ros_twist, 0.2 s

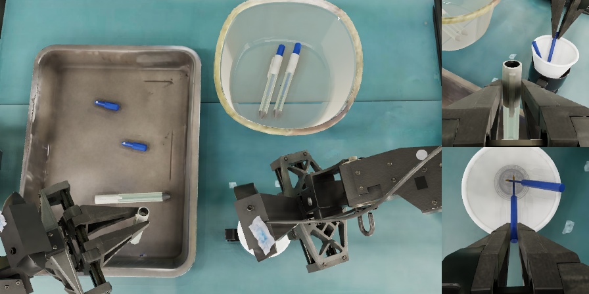R -79 -99 108, -8 25 -97, 95 31 0, 5. L -85 105 178, 41 -85 -34, -88 -46 11, 14. Camera -157 -4 812, 26 0 -97, 1 -100 0

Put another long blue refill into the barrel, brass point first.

right_twist: {linear: {x: 0.004, y: 0.004, z: 0.000}, angular: {x: 0.01, y: -0.02, z: 0.00}}
right_gripper: {position: 0.000}
left_twist: {linear: {x: 0.000, y: 0.000, z: 0.000}, angular: {x: 0.00, y: 0.00, z: 0.00}}
left_gripper: {position: 0.000}
